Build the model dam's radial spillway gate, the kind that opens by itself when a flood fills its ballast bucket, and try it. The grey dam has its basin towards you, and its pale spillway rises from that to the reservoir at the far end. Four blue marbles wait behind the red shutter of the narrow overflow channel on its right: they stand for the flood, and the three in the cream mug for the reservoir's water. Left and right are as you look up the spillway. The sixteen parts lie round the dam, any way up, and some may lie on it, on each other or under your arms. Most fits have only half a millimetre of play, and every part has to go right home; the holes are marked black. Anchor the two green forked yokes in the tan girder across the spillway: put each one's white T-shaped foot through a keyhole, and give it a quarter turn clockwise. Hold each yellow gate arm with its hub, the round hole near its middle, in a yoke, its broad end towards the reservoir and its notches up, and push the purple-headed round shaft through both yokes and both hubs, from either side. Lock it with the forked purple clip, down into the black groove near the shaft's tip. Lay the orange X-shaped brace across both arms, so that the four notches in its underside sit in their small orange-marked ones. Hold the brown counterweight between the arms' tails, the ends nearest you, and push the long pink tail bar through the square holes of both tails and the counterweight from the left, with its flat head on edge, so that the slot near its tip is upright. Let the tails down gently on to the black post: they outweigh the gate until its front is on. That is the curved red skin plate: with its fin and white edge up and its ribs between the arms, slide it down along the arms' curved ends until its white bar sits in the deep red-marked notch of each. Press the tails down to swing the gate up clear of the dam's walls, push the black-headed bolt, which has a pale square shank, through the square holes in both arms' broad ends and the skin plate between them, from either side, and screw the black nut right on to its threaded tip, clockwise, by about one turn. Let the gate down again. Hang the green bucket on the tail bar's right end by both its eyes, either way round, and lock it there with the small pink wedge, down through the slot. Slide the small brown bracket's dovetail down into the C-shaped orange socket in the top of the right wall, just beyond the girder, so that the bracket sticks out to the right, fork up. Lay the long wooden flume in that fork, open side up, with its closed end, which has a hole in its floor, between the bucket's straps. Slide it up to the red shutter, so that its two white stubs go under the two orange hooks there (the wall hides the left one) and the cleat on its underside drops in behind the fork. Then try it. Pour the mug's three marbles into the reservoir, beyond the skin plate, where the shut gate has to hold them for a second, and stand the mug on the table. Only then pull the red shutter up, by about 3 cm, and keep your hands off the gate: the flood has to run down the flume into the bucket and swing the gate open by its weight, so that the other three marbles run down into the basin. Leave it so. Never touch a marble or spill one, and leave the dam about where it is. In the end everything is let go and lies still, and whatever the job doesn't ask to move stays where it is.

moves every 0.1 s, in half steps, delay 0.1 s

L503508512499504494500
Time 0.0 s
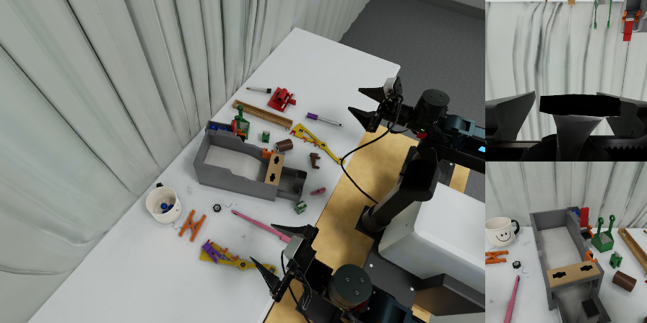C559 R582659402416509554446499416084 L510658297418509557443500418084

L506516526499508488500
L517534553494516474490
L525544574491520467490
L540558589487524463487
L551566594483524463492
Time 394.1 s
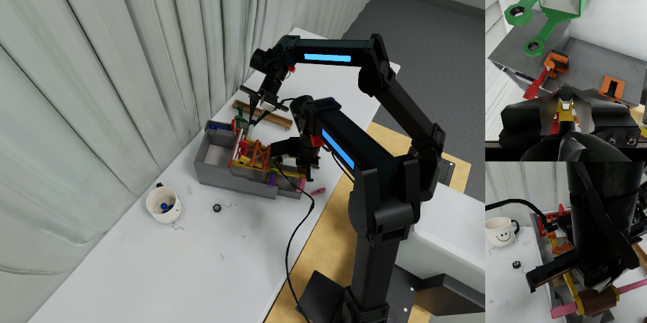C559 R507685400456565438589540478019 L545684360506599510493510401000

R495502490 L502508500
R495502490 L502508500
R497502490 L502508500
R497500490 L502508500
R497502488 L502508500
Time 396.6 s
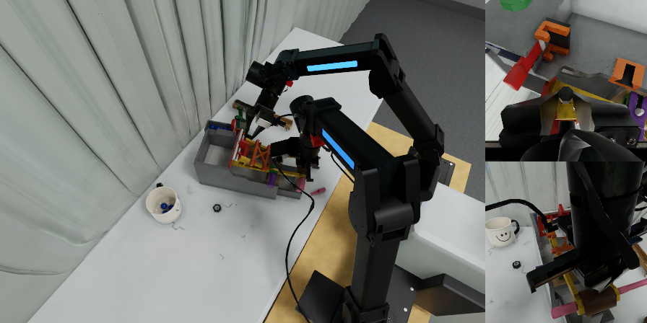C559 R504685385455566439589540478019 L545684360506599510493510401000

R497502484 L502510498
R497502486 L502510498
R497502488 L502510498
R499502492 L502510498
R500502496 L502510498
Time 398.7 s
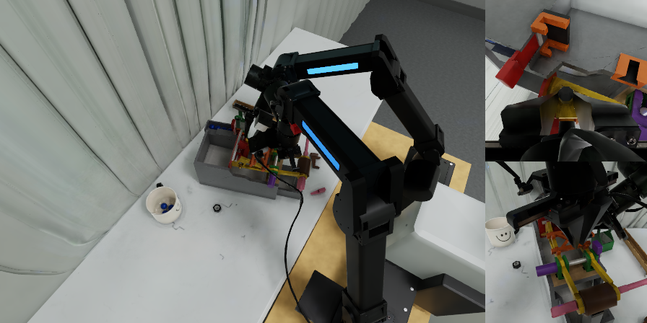C559 R503685382456567440589540478020 L527672361503599511518511402016

L364478462498442502516
L369480452498444502511
L383496448498448500513
L393514450498452498508
L416556461494464497506
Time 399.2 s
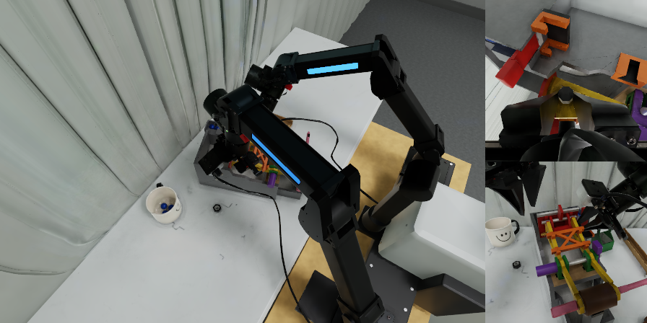C559 R503685382456567440589540478020 L494668352495599511559512420039

L435588474493472495500
L454620482493480495500
L464634483493484495500
L472628480493488495500
L476618476494488497500
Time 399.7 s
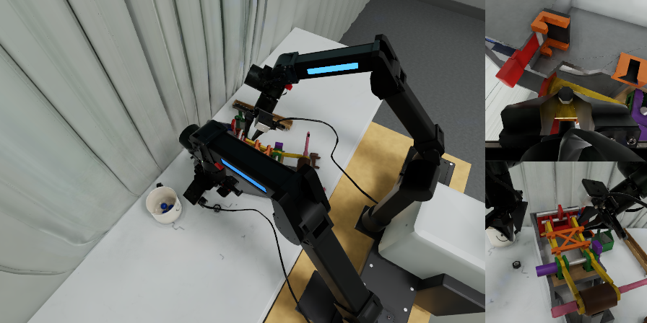C559 R503685382456566440589540478020 L482690346498600505574505433043

L486584479496490498500
L491556485498494498500
L495526494
L500512496
L502506498
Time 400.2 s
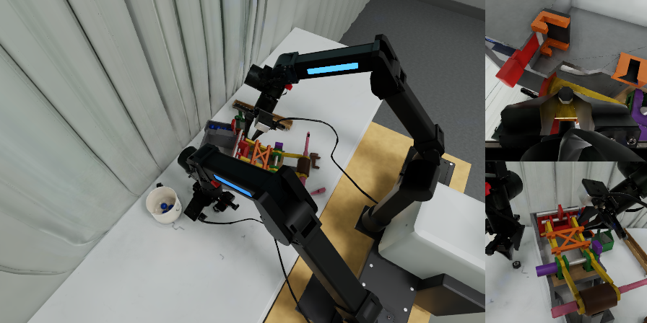C559 R503685382456566440589540478020 L479708342500600502578501437043

L502504498
L502504498
L502504498
L502504498
L502504498
L502504498
L502504498
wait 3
L502510498
L500518498
L500530498
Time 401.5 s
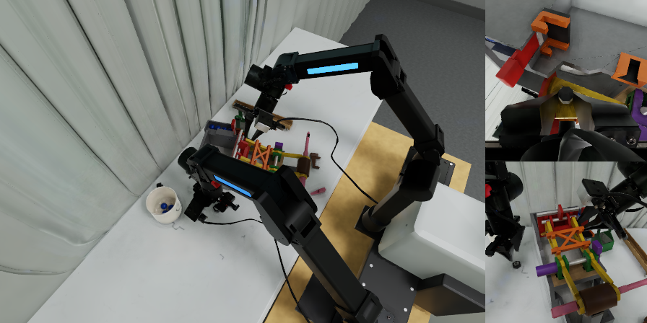C559 R503685382456566440589540478020 L479709341500600501578501437043

L500532498
L500530498500498502500
L498518500
L496514500
L498516500
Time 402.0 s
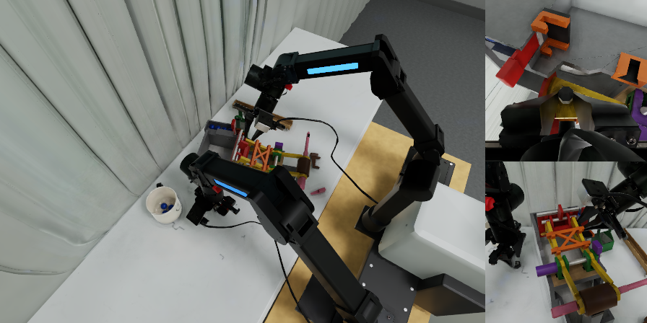C559 R503685382456566440589540478020 L479715341500600502578501438043

L500518498
L500518498
L498510498
L498510498
L500512498
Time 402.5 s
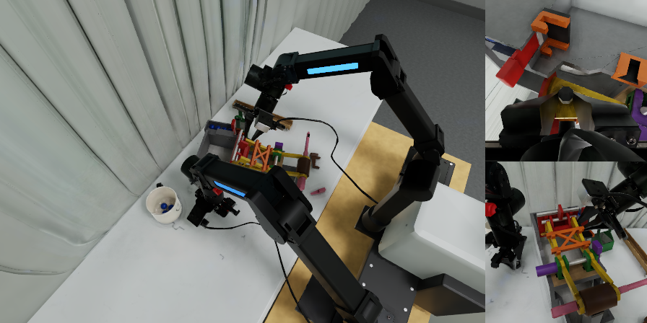C559 R503685382456566440589540478020 L479718341500600502578501438043

L500510498
L500504498
L500502498498500500460
L500502498498500500460
L500500498498500500472
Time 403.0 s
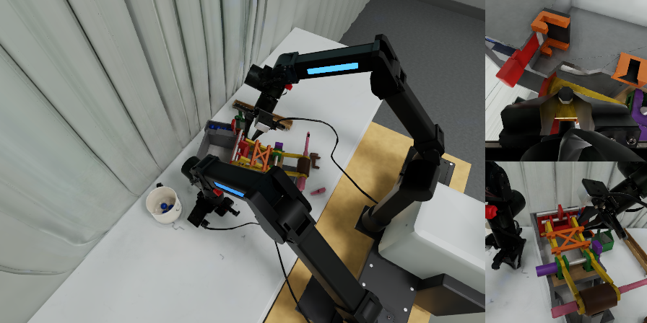C559 R503685382456566440589540478020 L479720341500600501578501438026

L500500498500500500477
L500500498500500500477
L500500498500500500477
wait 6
L500492500
L498484500
L498462502
L495440507504498502490
L486410525516490505490
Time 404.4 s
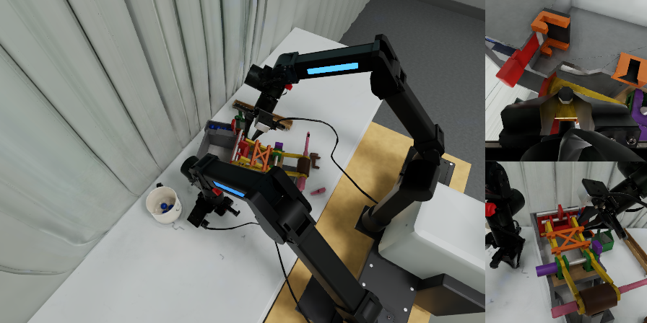C559 R503685382456566440589540478020 L479717340501600501579499438024

L482396540526484504490
L477378552538478503490
L475368560546476502490
L476374562552476501490
L476388562556476501490
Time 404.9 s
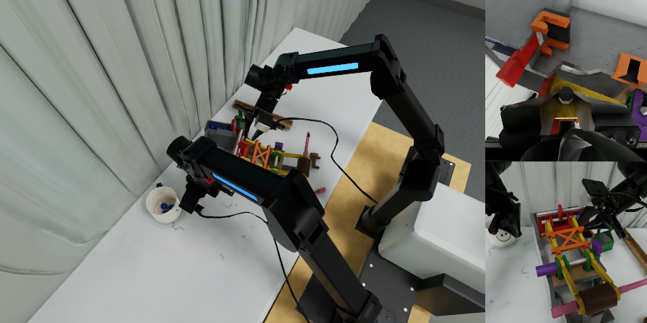C559 R503685382456566440589540478020 L474694349496597522586514451024

L474416563562478498490
L474438563566480496490
L477444558570486496490
L483438556572490497490
L496424543574498497490
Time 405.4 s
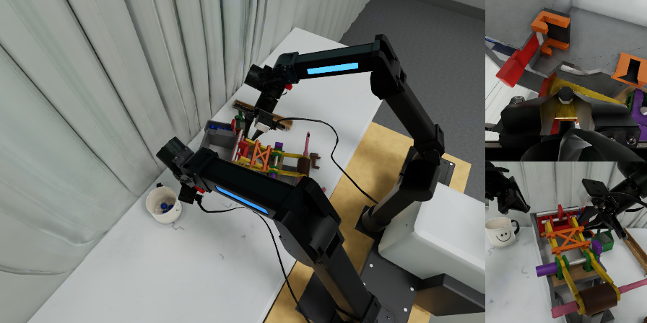C559 R503685382456566440589540478020 L469679361491578562593528478024

L509414531574504497490
L529408509572512497490
L546406496570520500490
L557436483562526502490
L562466476555530505490
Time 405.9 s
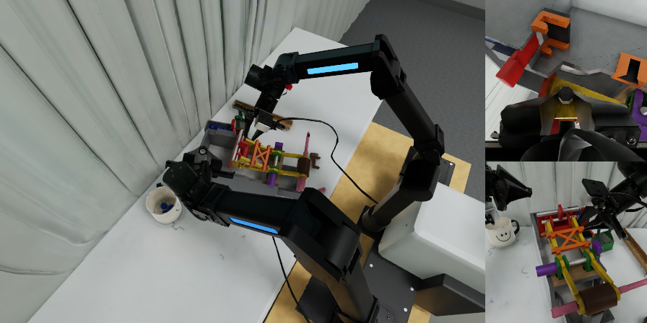C559 R503685382456566440589540478020 L474665363496532595595530494024

L562520472541530506490
L560560470533530509490
L567580466525528510490
L575576463521526512490
L568548478517522512490
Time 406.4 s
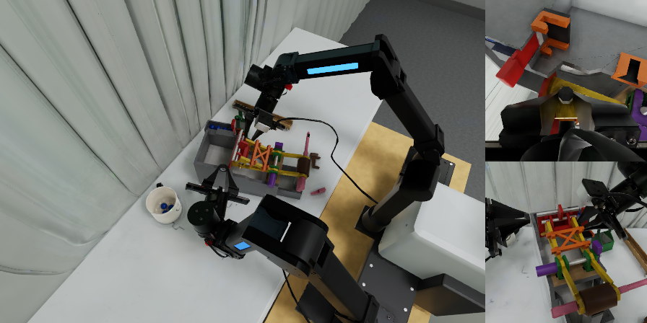C559 R503685382456566440589540478020 L488678354514506599593532484024

L557530491513518511490
L535504507509512509490
L523496514505508508490
L513492511503504506490
L507494505502504504490
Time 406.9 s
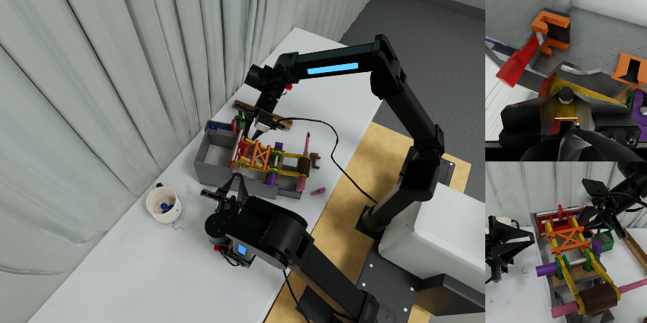C559 R503685382456566440589540478020 L497685353522501597591536479024

L504494502
L504494502502504504490
L504492502502504504490
L504492502502504504490
L506494501502504504490
L504494502502504504490
L504494502502504504490
L506494501502504504490
L506494501502504504490
L504494502502504504490
L506494501502504504490
L506494501502504504490
L506494501502504504490
L506494501502504504490
L506494501502504504490
L504494502
L502496502
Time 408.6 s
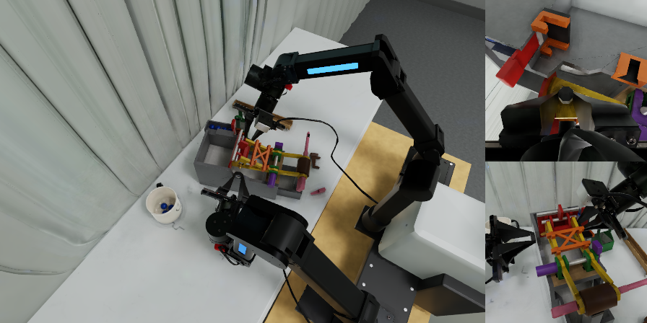C559 R503685382456566440589540478020 L497684353523501597590537479024

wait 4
L503496506
L503494510502500502490
L503494514
L501494512
L499498506
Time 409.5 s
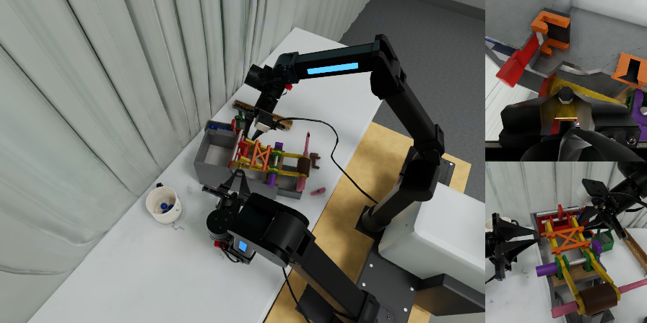C559 R503685382456566440589540478020 L498683355524500597589539478024

hold
hold
hold
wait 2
L496500502
L496498502
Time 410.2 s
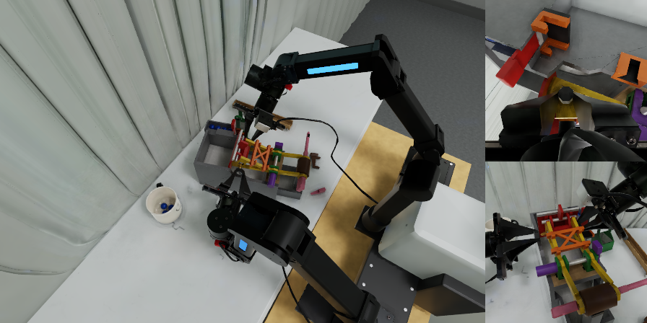C559 R503685382456566440589540478020 L498683356524500597590539478024

hold
hold
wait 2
L500500502
L501500506
L501500510
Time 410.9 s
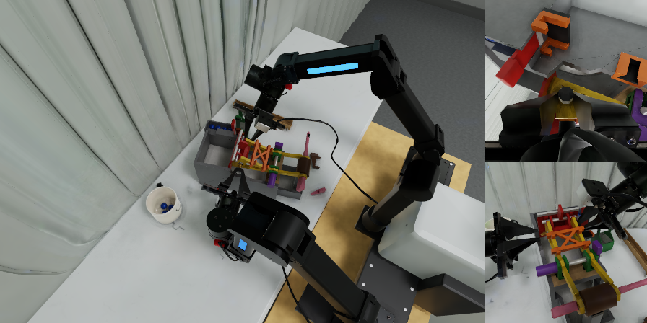C559 R503685382456566440589540478020 L497683356524500597590539478024

L503500512
L503500512
L503502512
L503502512
L503502514
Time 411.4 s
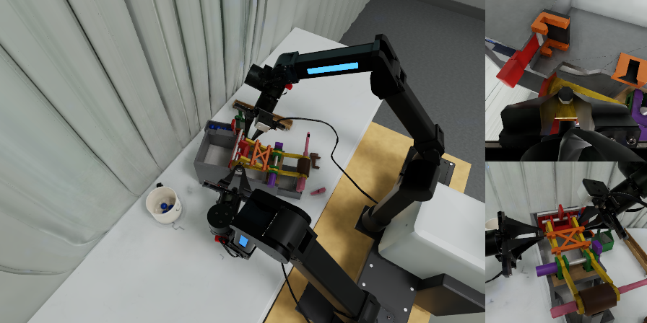C559 R503685382456566440589540478020 L498683358524500597590538478024

L503500514
R500500496 L500500500
R499500494 L500500500500500500490
R499498494
R500498496
R500500496
R500498496 L500500502512500545490
R500498496 L502500502522500590490
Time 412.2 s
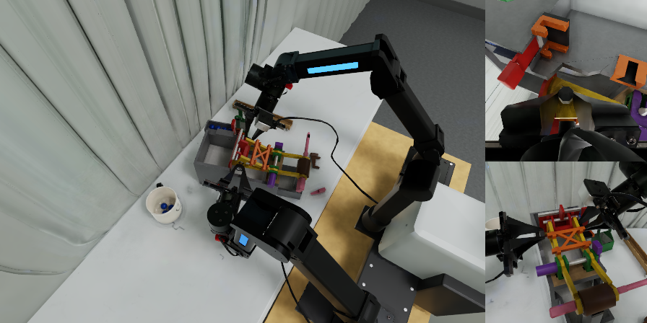C559 R503685383455567440589539478020 L498683359524500597589541478024

R500498496 L500498502529500618490
R500498496 L500500502532500626490
R499498494 L500498504532500628490
R499498494 L498496504534500627490
R500498496 L498496504534498627490
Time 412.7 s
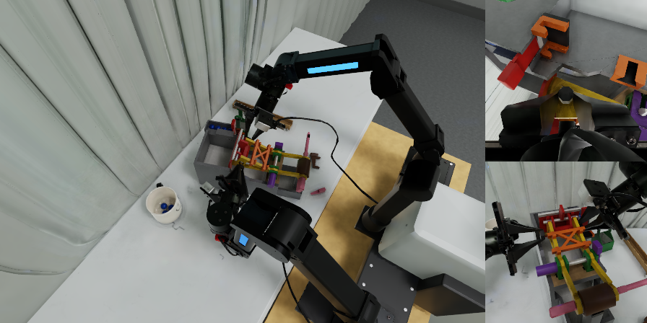C559 R503685383455567440589539478020 L498684359525501597533594491024

L500494502534498629490
L498494502534498631490
L498494502534498631490
L498494502534498631490
L498494502534498629490
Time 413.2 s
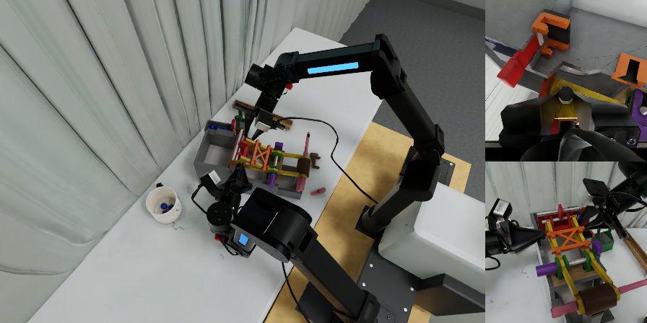C559 R503685382455566440589540478020 L498684359525501597441579515024

L498494502534498629490
L500494502534498629490
L500492502534500629490
L500492502532500630490
L502494502532500630490
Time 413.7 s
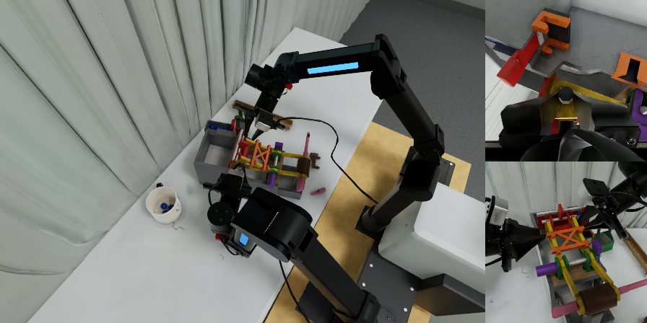C559 R503685382455566439589540478020 L497684360524501597405480524024

L502494502532500630490
L502494502534500627490
L504494502532502626490
L504494502532500628490
L504498502532502626490
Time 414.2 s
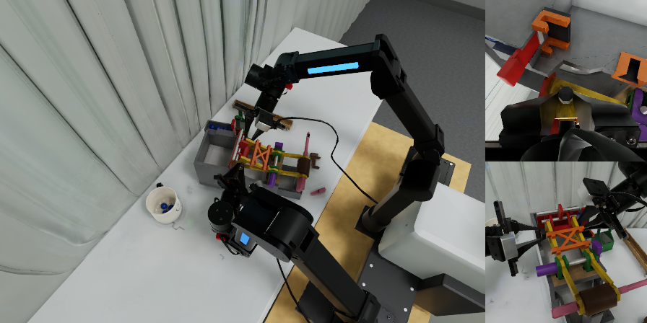C559 R503684382455566439589540478020 L497684360523501597467406509024

L504498502532502626490
L504498502532502626490
L504498504532502626490
L504498504532500626490
L504500504532500626490
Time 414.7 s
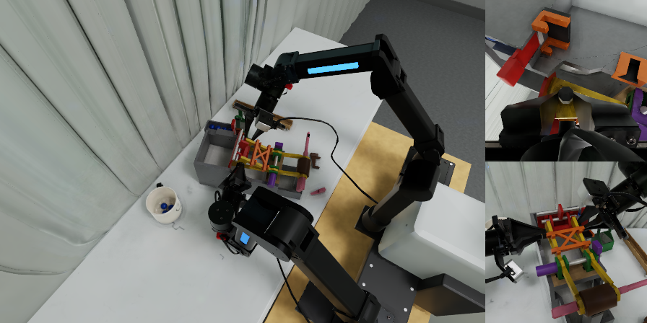C559 R503684382455566439589540478020 L497683360523501597553416489024

L505500506532502626490
L505500506519502581490
L505500506509502535490
L505500506503502510490
L505498506
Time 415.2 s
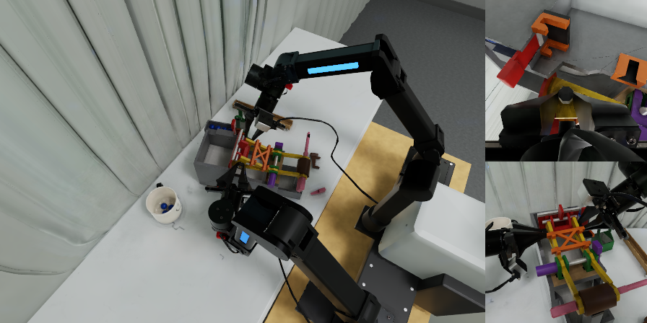C559 R503685382456566440589540478020 L498683361523500597594474478024

L500500500500500500490
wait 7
L500500500500500500514
L500500500500500500511
L500500500500500500508
hold
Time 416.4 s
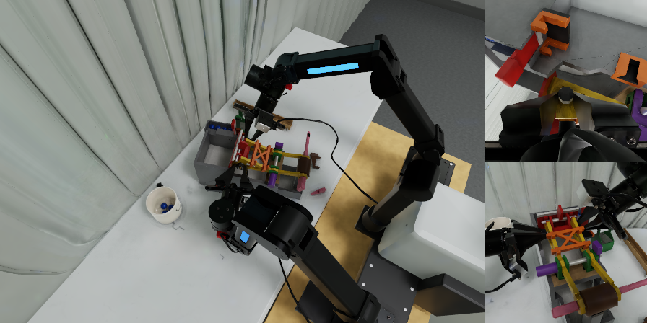C559 R503685382456567440589540478020 L498683361523500597594475478033

hold
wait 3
L500500500490500457500
L500500500478500412500
L500500500472500386500
L500502500471500380500
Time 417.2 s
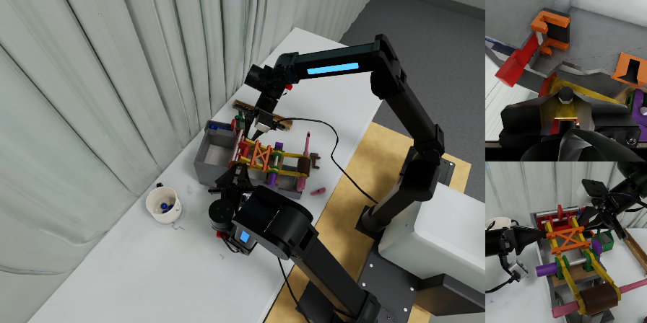C559 R503685382456567440589540479020 L498683361523500597581444481033

L502502500471500378500
L500504500468500374500
L502504498469500376500
L504502498469502376500
L504502498468502374500
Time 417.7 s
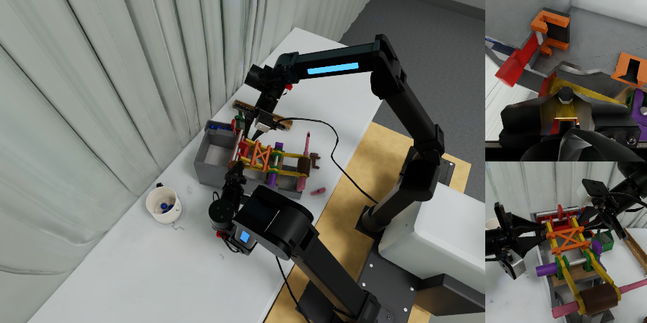C559 R503685382456566440589540478020 L497683362523501597502400500033

L504500500468502374500
L504500500470500374500
L502500500471500376500
L502498498471500376500
L502500498471500378500
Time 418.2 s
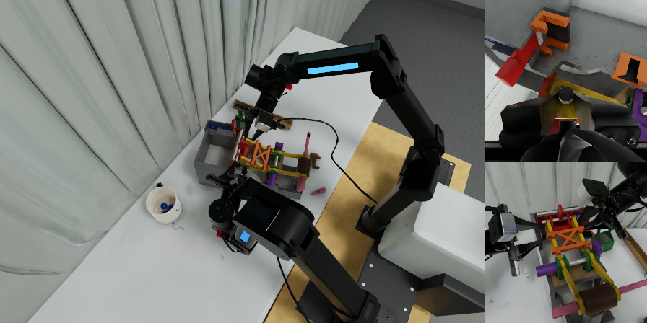C559 R503685382456566439589540478020 L497684362523501597420444520033

L502500500471502378500
L502500500471502376500
L500500500481500419500
L502502500491500465500
L502502500497500490500
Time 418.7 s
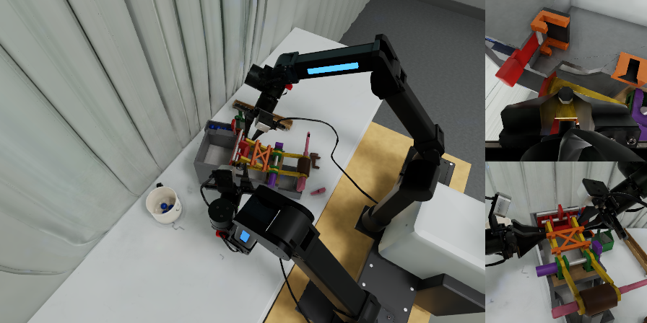C559 R503685382456566439589540478020 L498683362524501597405522523033

hold
L500502498500500498466
L500502498500500500466
L500502500500500500475
L500502500500500500475
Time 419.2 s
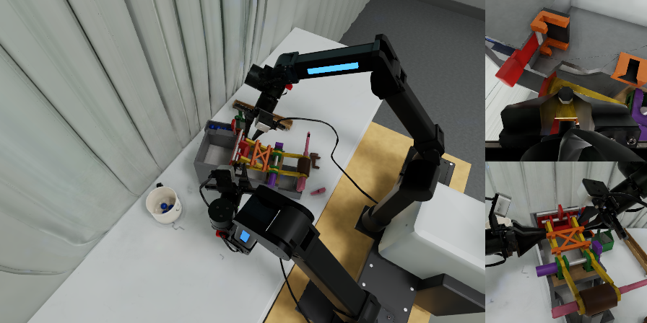C559 R503685382456566440589540478020 L498684362524501597406525523026

L500502500500500500475
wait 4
L500500500506500526490
L500500500511500549490
L500500500516500565490
L500500504516500569490
L501498506517500571490
L500500504517498571490
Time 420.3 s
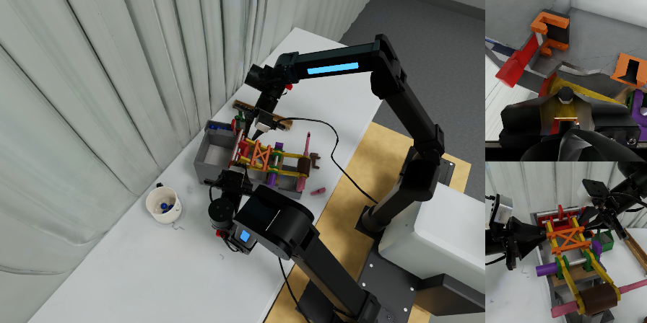C559 R503685382456567440589540478020 L498684362525501597404490525026

L498498502516498569490
L497498506518498569490
L496498504518498569490
L497498506519496571490
L496498504519496571490
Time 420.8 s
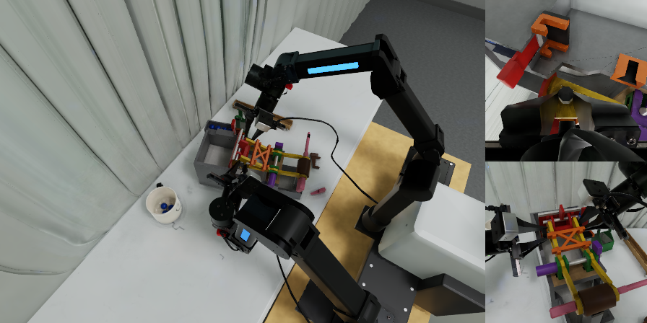C559 R503685383456567440589540478020 L499684362525501597427434520026

L494498503519496571490
L500500500500500500490
L500500500500500500490
hold
L500500500503500508490
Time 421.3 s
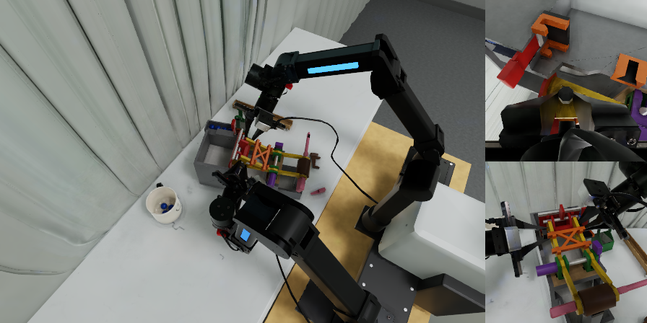C559 R503685383455566440589540478019 L499684362525501597446417515025

hold
hold
hold
hold
L500500502500500500514
L500500500500500500512
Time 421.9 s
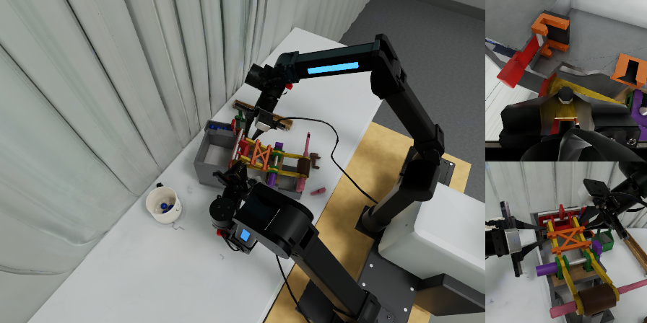C559 R503685383456566440589540478019 L499684362525501597448416514026

L500500500500500500508
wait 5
L499502492
L497500484
L496500480
L497500486
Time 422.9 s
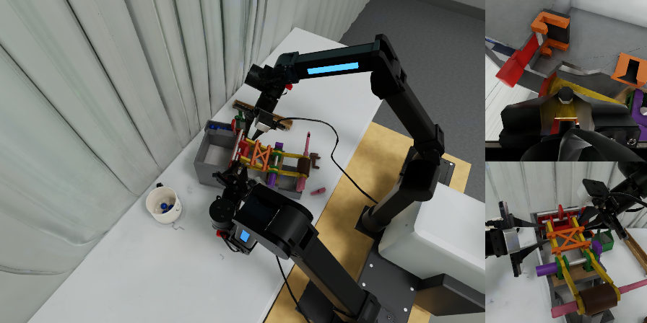C559 R503685382456566440589540478019 L498684362525501597448416514036

L499500486
L499498484
L496498480
L496498480
L499498488
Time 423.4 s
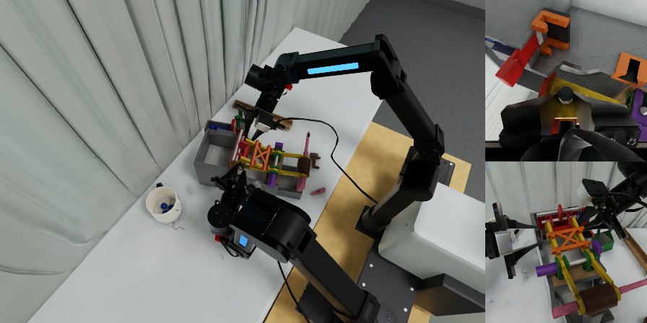C559 R503685382456566440589540478019 L497684358525501597448416514036

L499496494488500455500
L502496496476500412500
L502496496470502386500
L500498496469502378500
L500496496467500379500
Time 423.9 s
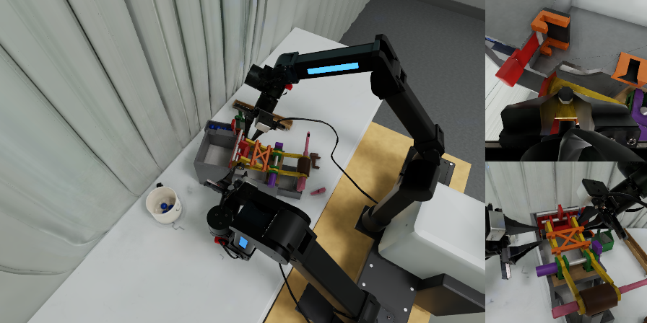C559 R503685382456566440589540478019 L498684357525501597414455523036

L498496496467500379500
L498498496467500379500
L498496496469500378500
L498494498469500380500
L498494498469500382500
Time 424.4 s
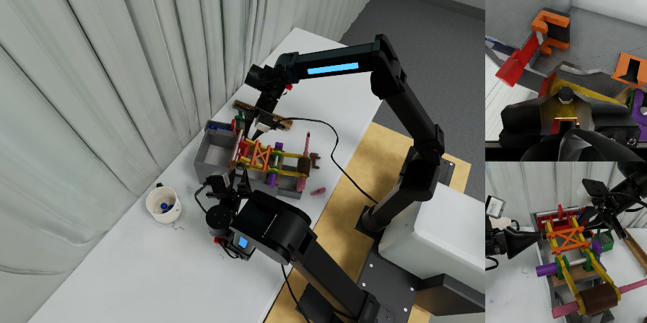C559 R503685382456566440589540478019 L498685357526501597412542523036

L498496498469500380500
L498496498469500380500
L498496498471500382500
L498498496471500382500
L498496496469500382500
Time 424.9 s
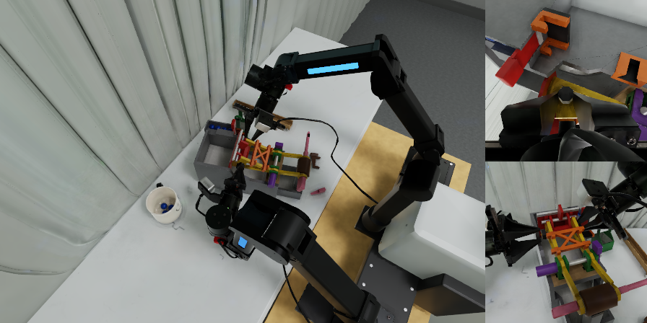C559 R503685382456566440589540478019 L498684357526501597486599503036

L498494498469500382500
L498494498481500425500
L498494498493500470500
L498494498
L498494498
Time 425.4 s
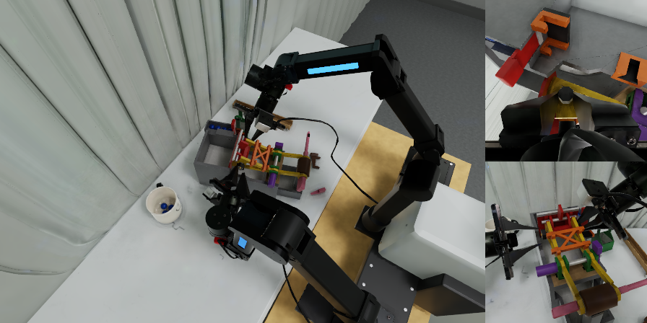C559 R503685382456566440589540478019 L498685357525500597553583486036

L500494498
L498494498
L498494498
L498494498
L500494498
L498494498
L498494498
L498494498
L500494498
L498494498
L500494498
L500496498
L500496498
L500496498
L500496498
L500496498
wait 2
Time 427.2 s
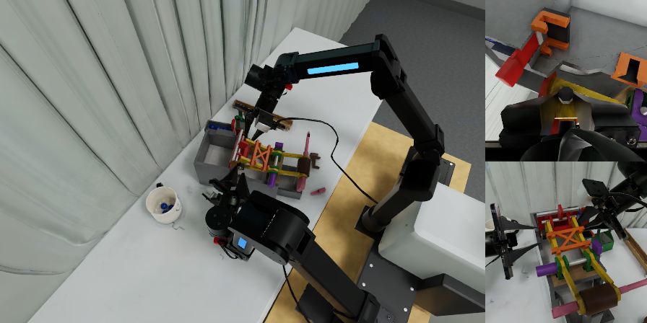C559 R503685382456566440589540478019 L498684357525500597553584486036

hold
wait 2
L500498504503500508500
L501498510505500516500
L503498514506500522500
L501498514506500522500
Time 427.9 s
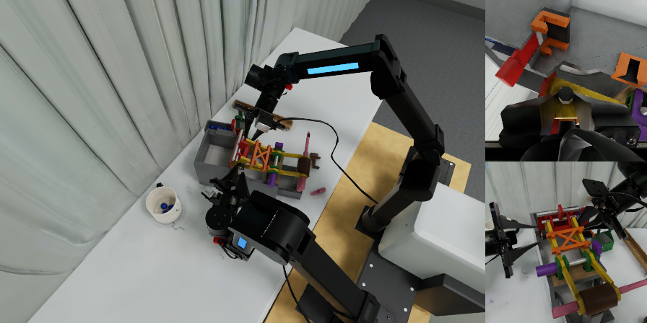C559 R503685382456566440589540478019 L498683357526500597548587487036

L499502510503500514500
L497502506501498506500
L498502504500498502464
L498502504500498502464
L498500504500498502477
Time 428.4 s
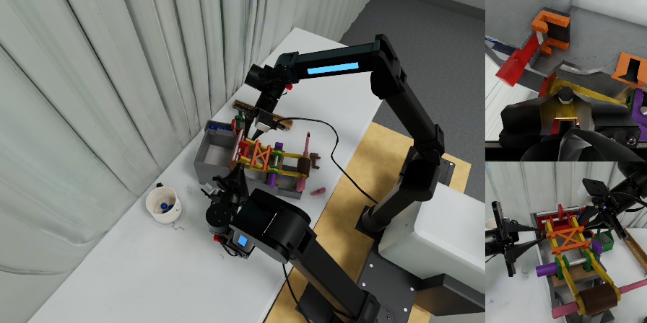C559 R503685382456566439589540478019 L499684358526500596542590489023

L498500502500498502478
L498500502500498500478
hold
L498502504
L498500504
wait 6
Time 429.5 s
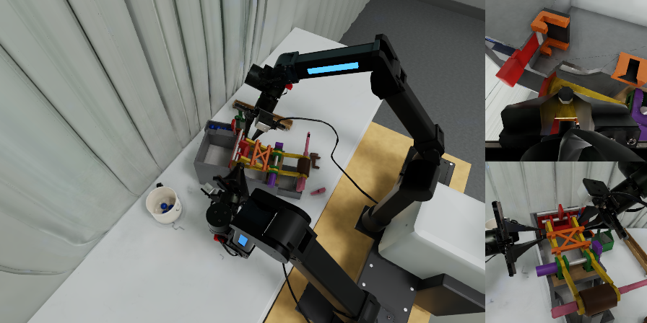C559 R503685382456566439589540478019 L499683359526500597541590489023

L498500500509500531490
L498500504518500563490
L501500506522500582490
L501500508524500588490
L501500508524500588490
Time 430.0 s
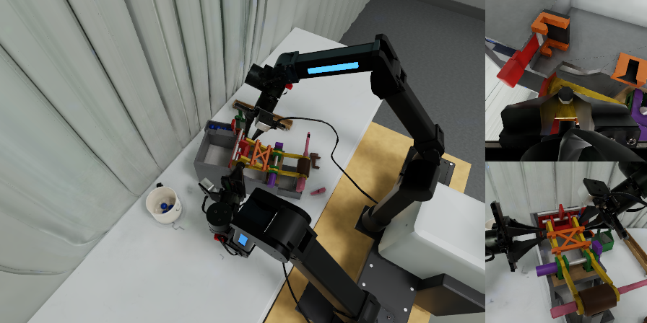C559 R503685382456566440589540478019 L499684359526500597507600498023

L499498506524500588490
L498498504524500590490
L498496504524500590490
L500496504524500590490
L500496504524500588490
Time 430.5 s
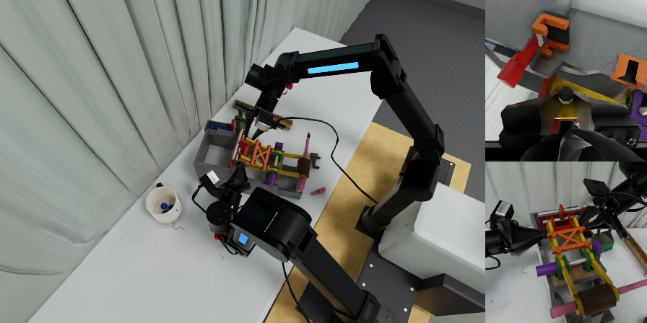C559 R503685383456566440589540478019 L498685360526501597449585513023

L500494502524500588490
L500494502524500590490
L500494502524500590490
L500494502524500588490
L502494502524500588490
